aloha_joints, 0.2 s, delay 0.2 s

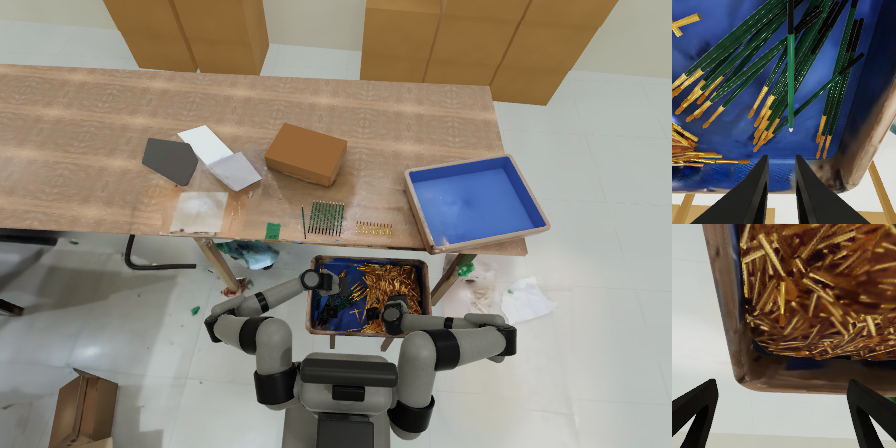R joints -44 57 -92 -129 -41 73 -64, 271 -207 -86, 3 -30 -95, 100 8 1, 80. L joints -27 42 -57 -117 -74 -29 -72, 371 40 -96, 25 -1 -97, 1 100 -1, 17. Camera -97 32 1214, 49 1 -87, 5 -100 2
[-0.463, 0.741, -0.999, -2.034, -1.296, -0.512, -1.257, 0.18, -0.768, 1.002, -1.603, -2.258, -0.718, 1.277, -1.122, 0.89]

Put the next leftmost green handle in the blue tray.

[-0.490, 0.768, -0.994, -2.066, -1.257, -0.506, -1.291, 0.20, -0.802, 1.063, -1.620, -2.306, -0.719, 1.266, -1.119, 1.00]
